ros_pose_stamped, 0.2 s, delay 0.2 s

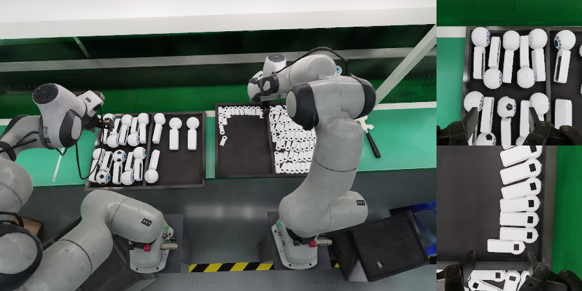R 592 -232 43, 0 1 -100, 100 -2 0, 70. L 375 481 246, 26 1 -96, 3 -100 0, 68. Camera -168 2 1109, 47 1 -89, -2 -100 -2
right_pose: {position: {x: 0.5923, y: -0.2320, z: 0.0430}, orientation: {x: -0.714, y: -0.700, z: -0.002, w: 0.002}}
right_gripper: {position: 0.0698}
left_pose: {position: {x: 0.3747, y: 0.4811, z: 0.2464}, orientation: {x: -0.991, y: -0.017, z: -0.133, w: 0.002}}
left_gripper: {position: 0.0679}

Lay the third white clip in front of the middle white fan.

right_pose: {position: {x: 0.5971, y: -0.2329, z: 0.0187}, orientation: {x: -0.714, y: -0.700, z: 0.000, w: 0.000}}
left_pose: {position: {x: 0.3748, y: 0.4812, z: 0.2466}, orientation: {x: -0.991, y: -0.016, z: -0.133, w: 0.002}}
left_gripper: {position: 0.0676}
